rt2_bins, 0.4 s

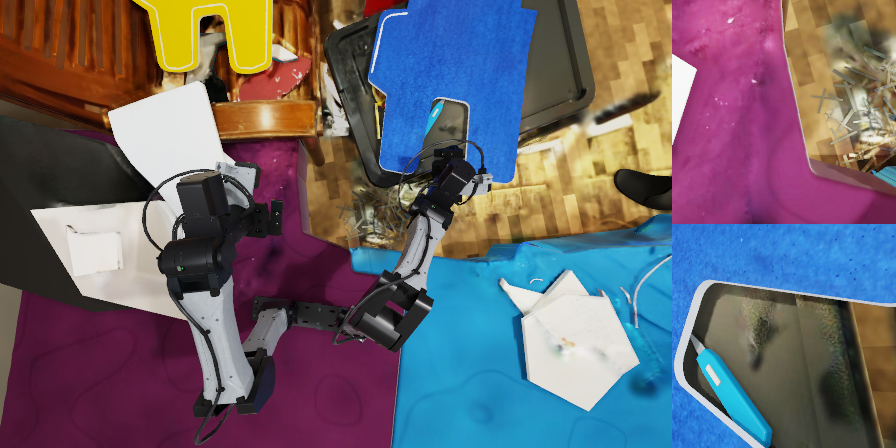R 450 -310 101, 66 -35 -67, -75 -26 -60, 98. L 274 133 307, 43 -3 -90, 0 -100 3, 98. Camera 217 -74 951, 5 6 -100, 12 -99 -5

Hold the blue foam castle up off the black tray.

0 119 107 98 152 97 85 0 128 128 128 128 128 128 0
